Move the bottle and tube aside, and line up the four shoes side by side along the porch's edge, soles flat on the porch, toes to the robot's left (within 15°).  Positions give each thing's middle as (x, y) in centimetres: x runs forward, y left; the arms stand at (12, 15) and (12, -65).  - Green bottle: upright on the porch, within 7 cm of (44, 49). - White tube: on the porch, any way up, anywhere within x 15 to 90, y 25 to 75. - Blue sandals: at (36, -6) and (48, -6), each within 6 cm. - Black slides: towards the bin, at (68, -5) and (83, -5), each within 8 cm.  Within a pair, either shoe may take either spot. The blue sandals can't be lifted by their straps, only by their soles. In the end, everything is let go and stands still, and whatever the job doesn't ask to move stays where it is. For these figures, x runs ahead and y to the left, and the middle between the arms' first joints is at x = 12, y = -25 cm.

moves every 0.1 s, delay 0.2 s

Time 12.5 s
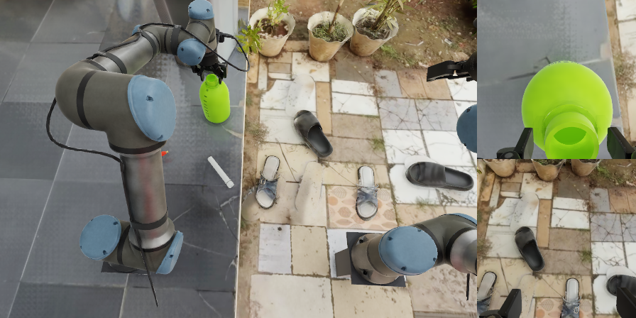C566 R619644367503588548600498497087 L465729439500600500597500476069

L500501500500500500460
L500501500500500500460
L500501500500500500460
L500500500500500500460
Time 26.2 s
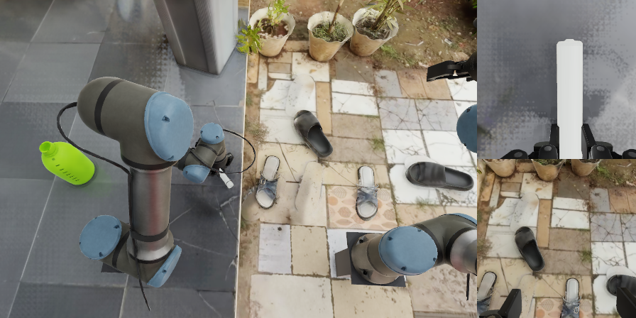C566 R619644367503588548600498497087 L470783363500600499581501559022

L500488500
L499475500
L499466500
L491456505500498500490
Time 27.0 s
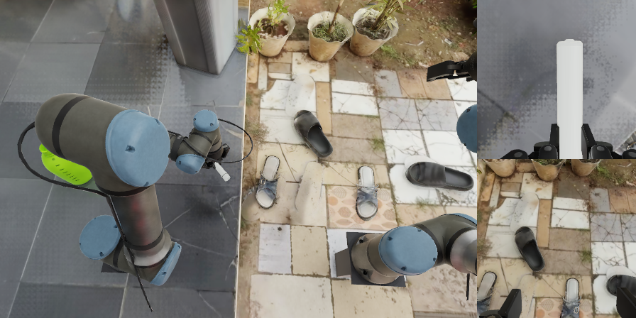C566 R619644367503588548600498497087 L466764365500600499579501561022

L476470514500497500490
L487484508
L494492504
hold
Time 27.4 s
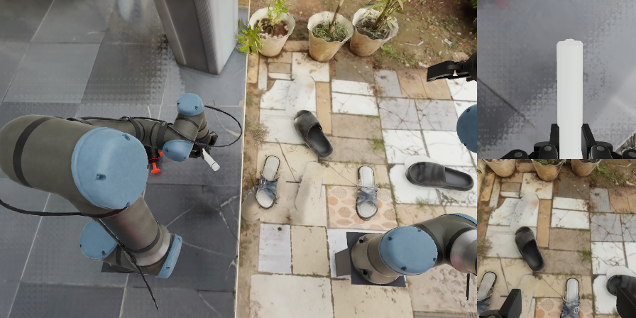C566 R619644367503588548600498497087 L457752370500600499577501564022

hold
L496500507
L485501525
L465502550
L442505572
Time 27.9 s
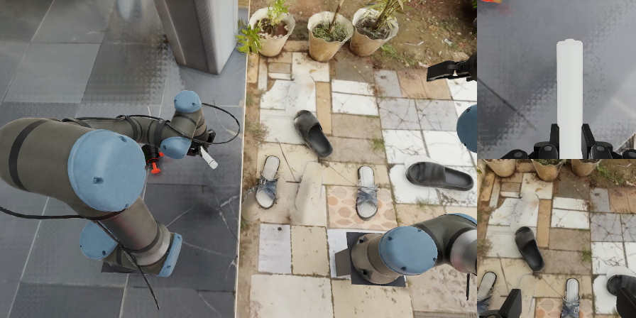C566 R619644367503588548600498497087 L455751372500600499577501564022

L417507586
L394511590
L374514585501500500490
L360517572
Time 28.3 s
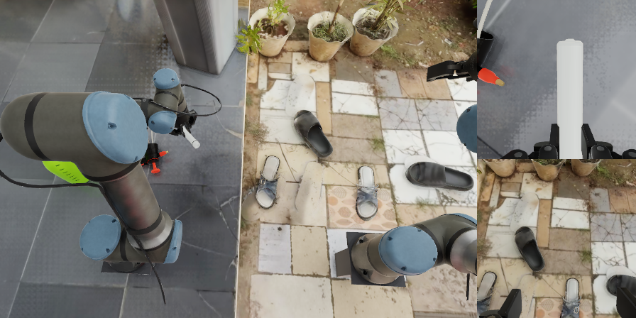C566 R619644367503588548600498497087 L433753398500600499577501564022

L407512541
L405512530
L399515521
L370518521
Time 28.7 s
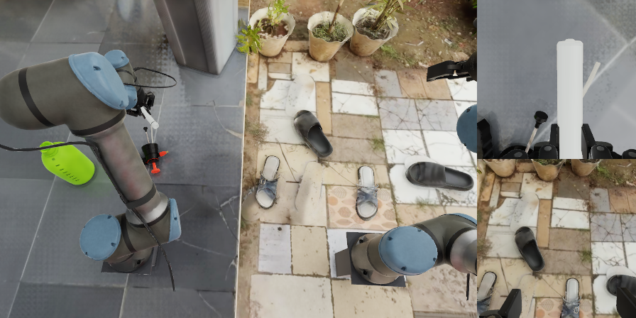C566 R619644367503588548600498497087 L391757421499600500577500564022

L399516508
L436510502
L472505500
L494502499
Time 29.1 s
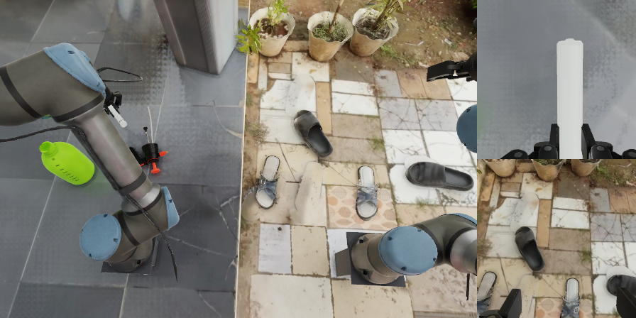C566 R619644367503588548600498497087 L352763427499600500576500564022

hold
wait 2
L500507499
L500512499
L500516499499500499490
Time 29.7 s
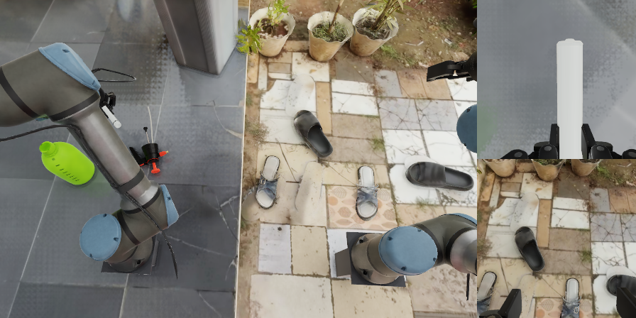C566 R619644367503588548600498497087 L348763427499600500577500564022

L500516499
L500516500
L500516500
L501516500
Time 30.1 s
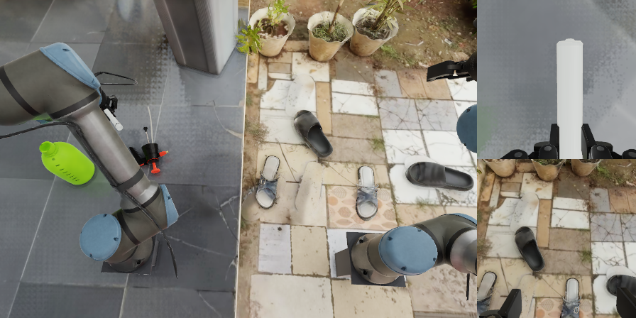C566 R619644367503588548600498497087 L348769426500600499577500564022

L501516499
L501516500
L501516500
L501515500
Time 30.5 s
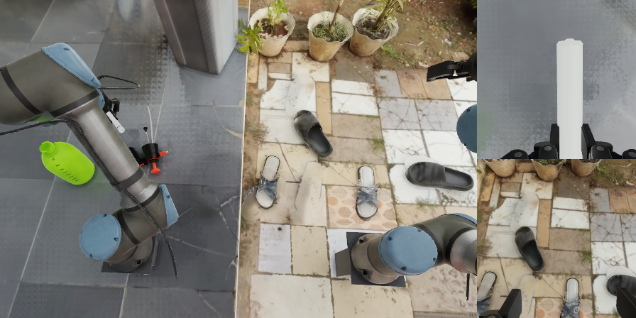C566 R619644367503588548600498497087 L348774426500600499577500564022

L500513500
L500510500
L500509500
L500507500
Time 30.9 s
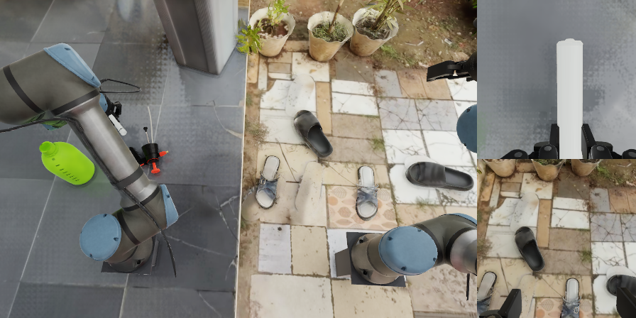C566 R619644367503588548600498497087 L348779426500600499577500564022

L500507500
L500504501
L500503501
L501502500500499499529
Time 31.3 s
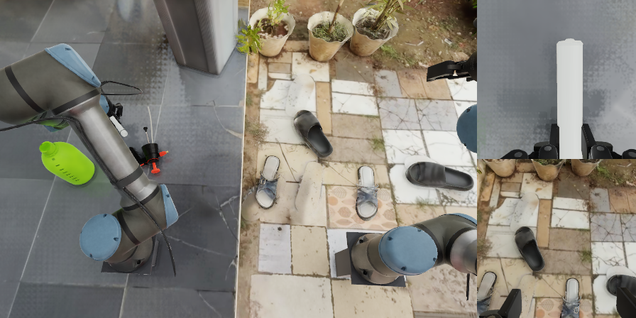C566 R619644367503588548600498497087 L348782426500600499577500564022

L501501499500500499529
L501501499500500499529
L500500499500500500519
L500493500500499500507
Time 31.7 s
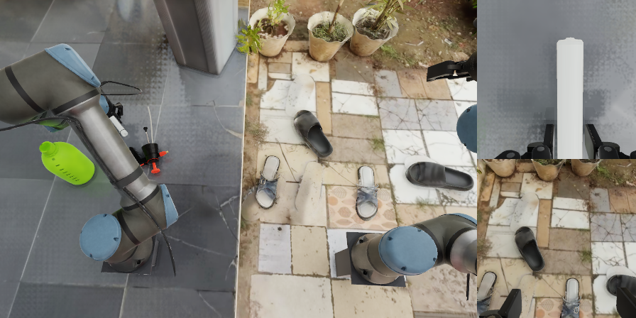C566 R619644367503588548600498497087 L348782426501600500576500565037

L500487500
L500471501
L500461501
L499447501
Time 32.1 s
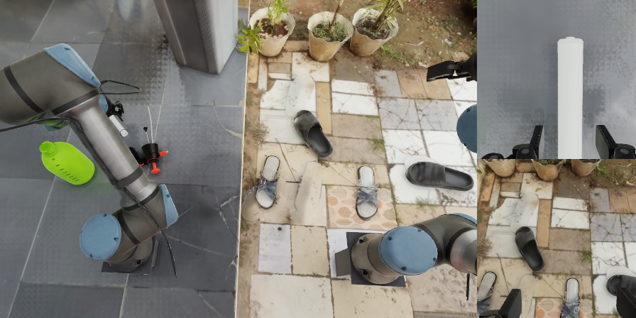C566 R619644367503588548600498497087 L348780426501600499576500565051

L499441501
L499444502
L499452501
L499473501
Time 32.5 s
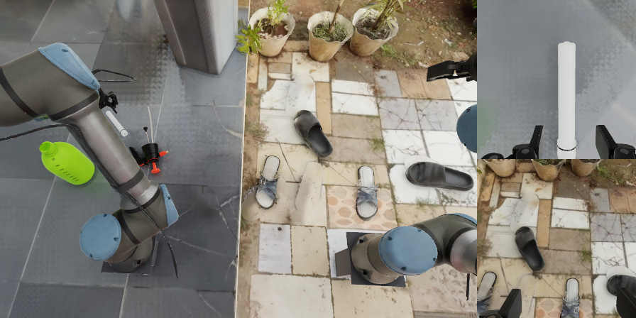C566 R619644367503588548600498497087 L348762426501600499576500565051

L499487501
L499499501
hold
hold
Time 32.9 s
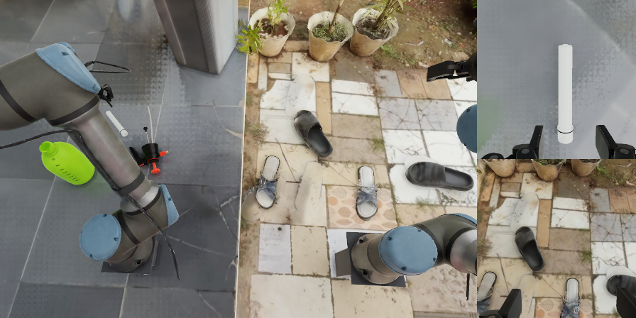C566 R619644367503588548600498497087 L348753426501600499576500565051

hold
R499501501
R496503505499497499500
R492507512499494498500
R488511519498490496500
R483514525498488495500
R478520529497484494500
R474524534497481493500
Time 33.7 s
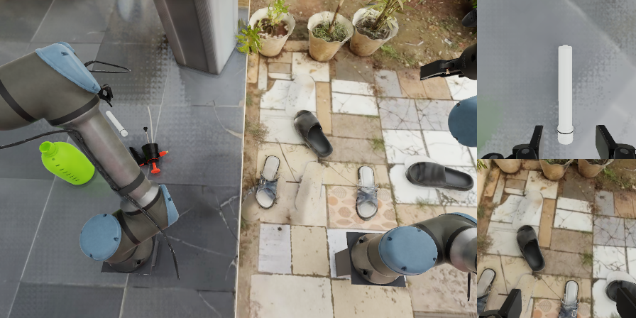C566 R616647372502588547600494505087 L348753426501600499576500565051

R470530537496479492500
R466535539496477491500
R462540540496474490500
R458545540495472490500
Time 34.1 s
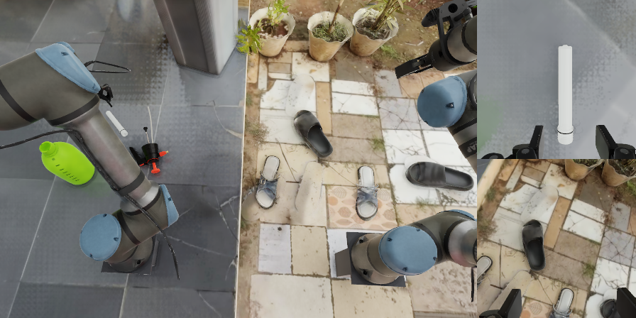C566 R607656384500590544595486529087 L348753426501600499576500565051

R454551540495470490500
R451556537495469490500
R449560535496467490500
R448566531495466490500
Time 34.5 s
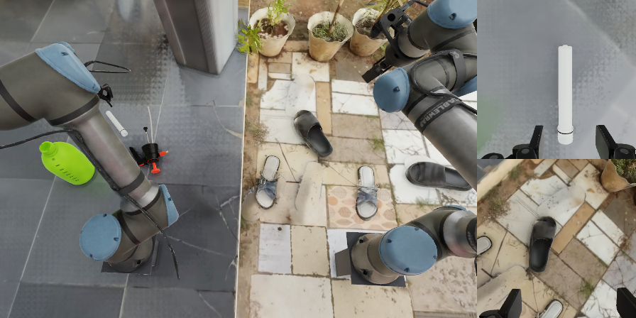C566 R593670397497592538579479557087 L348753426501600499576500565051

R447570527495465490500
R447575521495464490500
R447578515495464490500
R449581510495463490500
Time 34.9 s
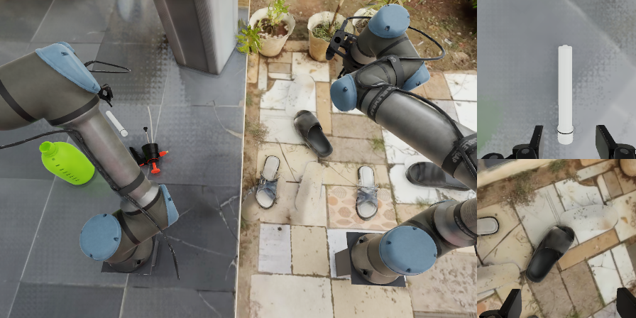C566 R572696409494595530540474588087 L348753426501600499576500565051

R450582504495463491500
R453583499495463492500
R456583493495464493500
R460583488496464493500
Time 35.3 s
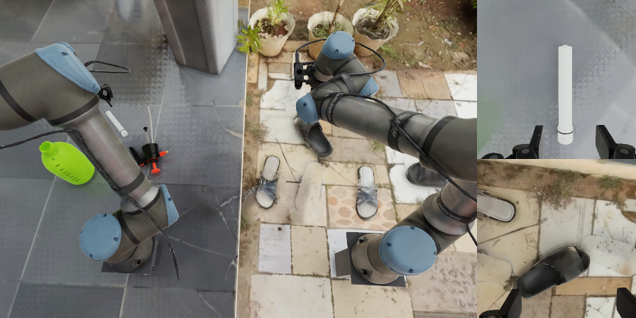C566 R554725413493597522493478597087 L348753426501600499576500565051

R464581484496465493500
R469579480496466494500
R473575477495468494500
R477571475496469495500
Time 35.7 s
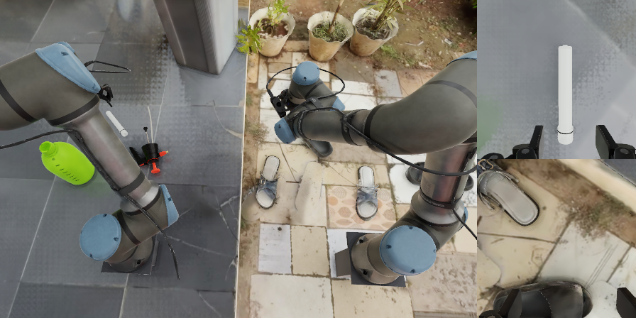C566 R539755408494599514449485585087 L348753426501600499576500565051

R481567474496471495500
R485561474496473497500
R489556474496476497500
R492549476497478497500
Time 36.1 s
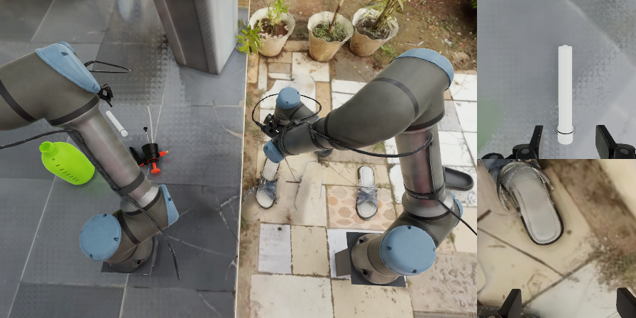C566 R531780400496600507420493560087 L348753426501600499576500565051

R494543478497481497500
R496536480497484498500
R498529483498488499500
R498520488499491499500
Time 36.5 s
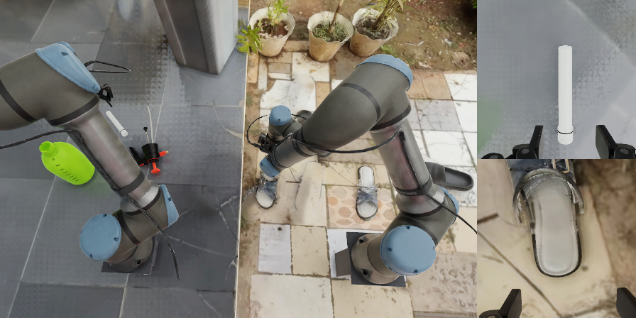C566 R528797391499600502407498537087 L348753426501600499576500565051

R500513492499494499500
R500506497499497499500
hold
hold
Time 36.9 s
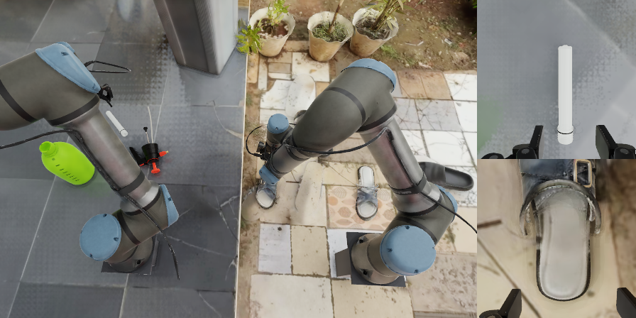C566 R528804387500600500404500527087 L348753426501600499576500565051

hold
hold
R499504496
R498507491
R498510488
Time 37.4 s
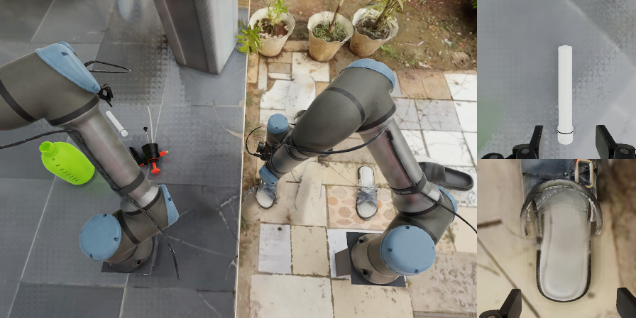C566 R528805387500600500403500526087 L348753426501600499576500565051

R498511488
R498512489
R498512489500499500500
R499513490
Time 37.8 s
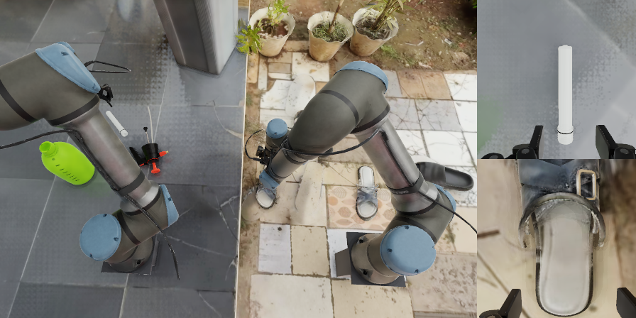C566 R527808384500600500403500526087 L348753426501600500576500565051

R499513492
R500515495
R500515497
R500514499
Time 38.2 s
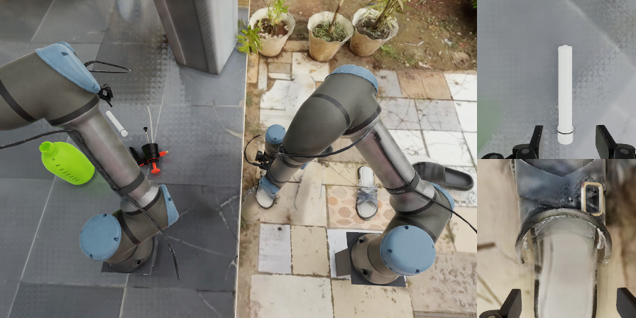C566 R526813380500600500403500525087 L348753426501600500576500565051

R499512499
R500510500
R500509500
R500507500
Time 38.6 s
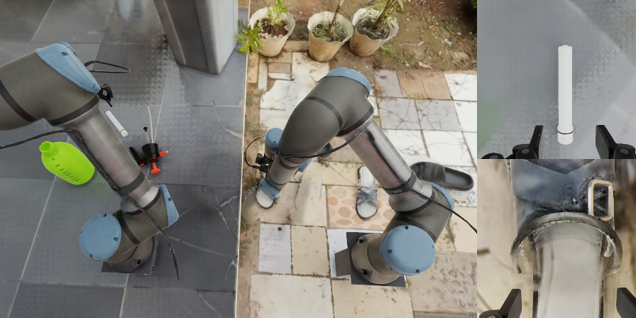C566 R527818380500600500403500525087 L348753426501600500576500565051

R500506500
R500504500
R500503501
R499501501501500500460
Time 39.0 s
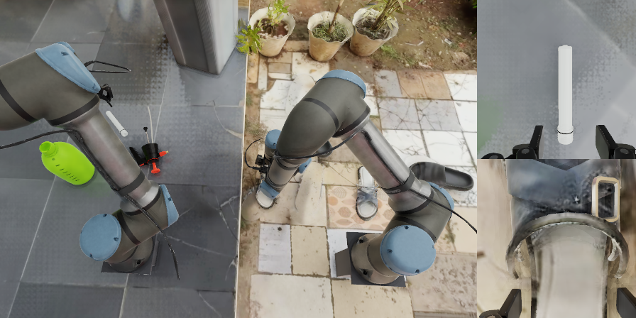C566 R527820380500600500403500525087 L348753426501600500576500565051

R499500501501500500460
R500500500500500500460
R501500499500500500460
R501498499500500500460
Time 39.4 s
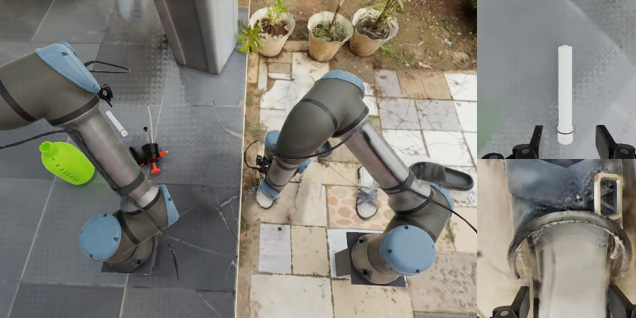C566 R526820380500600500403500525073 L348753426501600500576500565051

R500499500500500500460
R500497500500500500460
hold
R499492500
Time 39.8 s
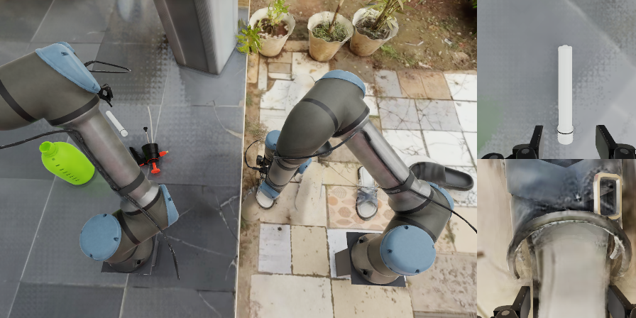C566 R527820380500600500403500525073 L348753426501600500576500565051

R500487500
R500474500
R500466500
R499453500
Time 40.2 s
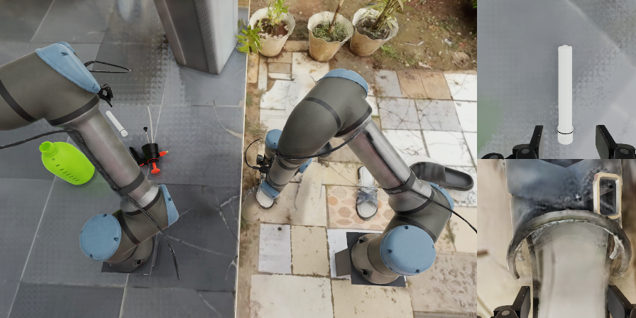C566 R527817380500600500403500525073 L348753426501600500576500565051

R499447500500501500490
R499442501500509501490
R500443500500518501490
R500443500500523501490
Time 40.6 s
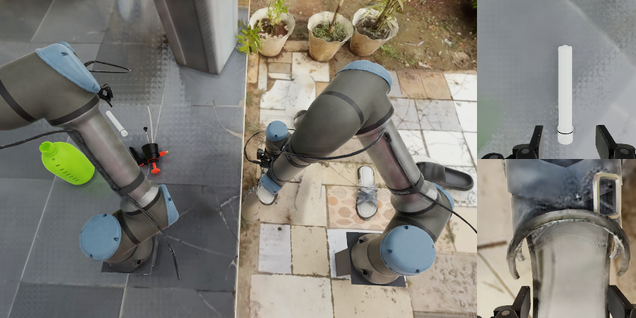C566 R527801380500600500404500526073 L348753426501600500576500565051

R500443500500523500490
R500450501500523500490
R501458500500523500490
R501477500500514500490
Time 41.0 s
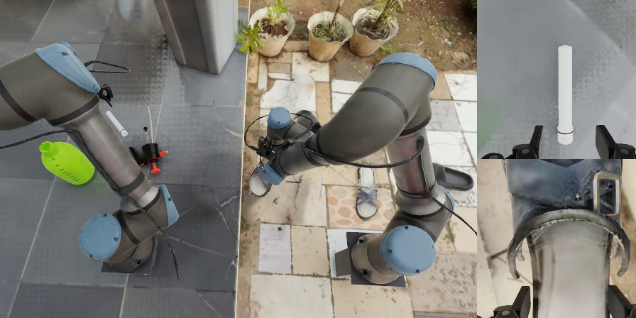C566 R526781380500600500414500551073 L348753426501600500576500565051

R500489500500506500490
hold
hold
hold
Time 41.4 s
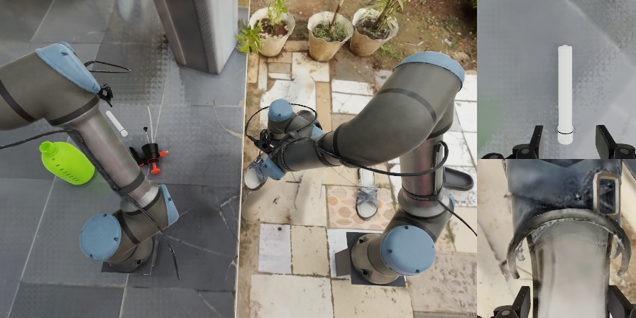C566 R527773379500600500423500564073 L348753426501600500576500565051

R498500500
R493500498500503500490
R487500496500506500490
R480501492500509500490
R474502489500511501490
R468502485500513501490
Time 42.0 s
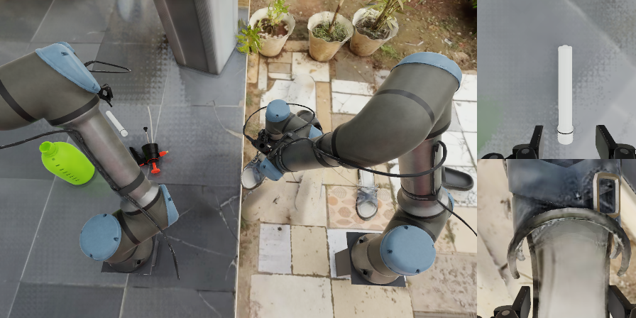C566 R524772379500600500427500568073 L348753426501600500576500565051

R464502483500515500490
R461502480500517500490
R459503477500519500490
R458503474500520500490
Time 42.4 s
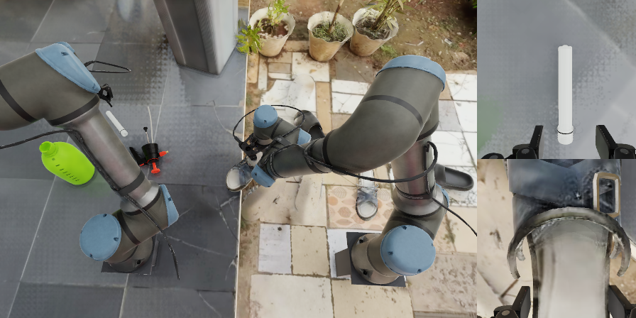C566 R512773373499600500439499579073 L348753426501600500576500565051

R456503471500520500490
R457503469500520500490
R457503467500520500490
R460503467499520500490
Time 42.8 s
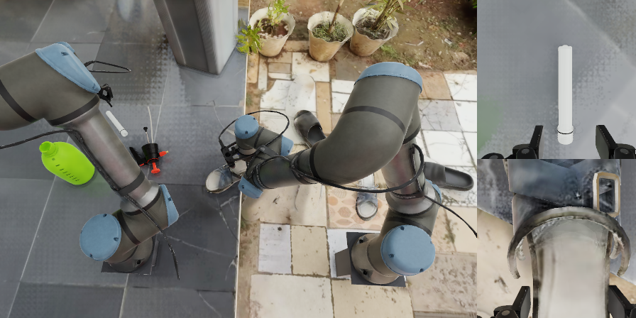C566 R497774364499600501461499592073 L348753426501600500576500565051

R462503466499520500490
R465503467499519500490
R468502468500517499490
R473502471500515499490
